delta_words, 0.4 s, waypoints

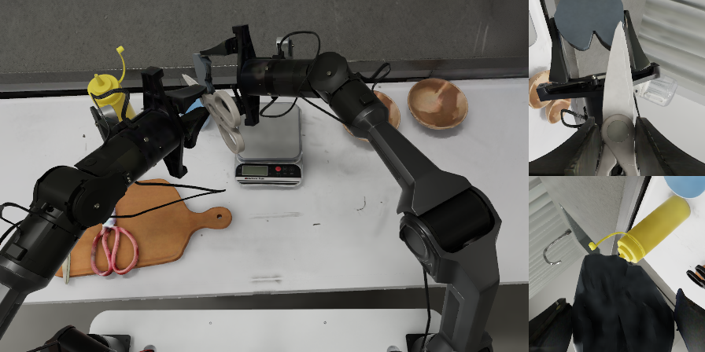R -99 605 443, -86 39 32, 10 76 -65, 74. L -98 513 334, 51 36 78, -6 -89 45, 25. Camera 863, -1 92 39, 100 1 0

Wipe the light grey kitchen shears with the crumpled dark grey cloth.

R right 36 up 21 near 61 tipnear 3 ccw 2 tipleft 1 close 41 L right 0 tipaway 0 close 25
